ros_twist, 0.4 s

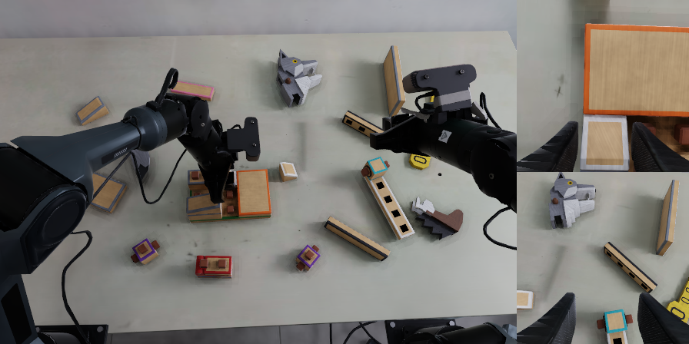R 324 -244 232, 69 12 -72, 17 -99 0, 43. L 324 38 45, 0 -26 -97, -100 -6 1, 40. Camera 4 0 717, 44 -3 -90, -2 -100 2

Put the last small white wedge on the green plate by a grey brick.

right_twist: {linear: {x: 0.000, y: 0.000, z: 0.000}, angular: {x: 0.00, y: 0.00, z: 0.00}}
right_gripper: {position: 0.044}
left_twist: {linear: {x: -0.003, y: 0.012, z: 0.059}, angular: {x: 0.00, y: 0.00, z: 0.00}}
left_gripper: {position: 0.039}
